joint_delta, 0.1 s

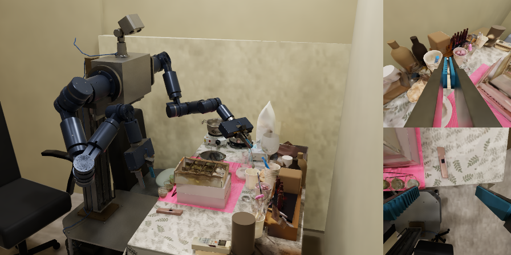R joints 134 -58 33 134 48 -115 -103, 301 -358 153, 25 1 -97, 1 -100 -1, 92. L joints -116 -110 127 -76 5 47 -6, 649 36 206, 71 -53 -47, -60 -80 0, 4. Camera 959 -1611 900, -32 88 -34, 94 35 0

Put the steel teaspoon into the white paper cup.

L507500497537505460501496
